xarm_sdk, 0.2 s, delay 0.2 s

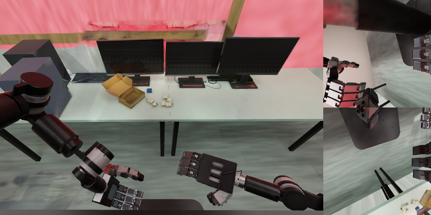R 253 -169 188, 11 -22 -97, -88 -47 0, 114, tips -112 -40 144, -162 -174 131, -136 -196 131, -110 -215 122. L 247 99 156, -12 -99 1, -54 6 -84, 114, tips -111 42 144, -161 175 129, -136 197 129, -109 215 122. Base. Camera 43 -1 883, 69 1 -73, 0 -100 0
right.set_servo_cartesian([253.2, -168.7, 188.5, 179.9, -14.1, -61.8])
right.set_gripper_position(850)
right.move_thumb(-111.7, -40.4, 144.2)
right.move_index(-161.7, -173.8, 130.5)
right.move_middle(-136.1, -195.6, 130.7)
right.move_ring(-109.8, -214.7, 122.4)
left.set_servo_cartesian([247.2, 99.2, 155.6, -89.5, -32.6, 173.0])
left.set_gripper_position(850)
left.move_thumb(-110.9, 41.6, 144.0)
left.move_index(-161.2, 174.7, 129.4)
left.move_middle(-136.2, 196.9, 129.3)
left.move_ring(-109.0, 215.2, 121.6)
base.move(0.0, 0.0, 0.0)

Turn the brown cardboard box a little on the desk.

right.set_servo_cartesian([253.3, -168.7, 188.7, 180.0, -14.0, -61.8])
right.move_index(-161.0, -173.0, 130.9)
right.move_middle(-135.8, -195.2, 130.9)
left.set_servo_cartesian([247.0, 99.3, 155.5, -89.5, -32.7, 173.0])
left.move_thumb(-111.6, 41.4, 144.0)
left.move_index(-160.4, 173.8, 129.9)
left.move_middle(-136.1, 196.8, 129.3)
left.move_ring(-108.7, 214.9, 121.8)
base.move(17.2, 10.8, 0.1)
